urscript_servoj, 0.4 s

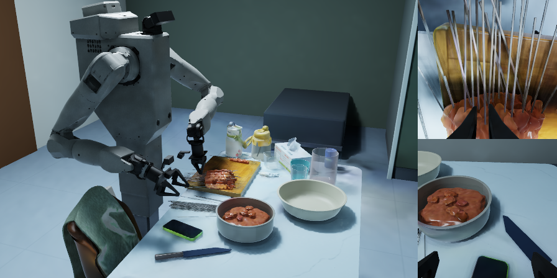R joints 41 -5 -18 129 -10 -20 11, 381 -349 189, 94 -1 -34, -1 -100 2, 89. L joints 39 43 -88 -122 -57 -3 82, 300 53 79, 12 1 -99, -8 100 0, 12. Camera 976 -1648 915, -33 88 -34, 94 35 0
servoj([0.7092, -0.0822, -0.3165, 2.2497, -0.1805, -0.3468, 0.1865]) # right
rq_move(3) # right
servoj([0.6793, 0.7578, -1.5357, -2.1317, -1.0025, -0.0560, 1.4274]) # left
rq_move(222) # left

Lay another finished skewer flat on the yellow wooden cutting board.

servoj([0.7105, -0.0812, -0.3144, 2.2449, -0.1804, -0.3412, 0.1876]) # right
servoj([0.6757, 0.7606, -1.5412, -2.1062, -1.0175, -0.0591, 1.3966]) # left
rq_move(221) # left
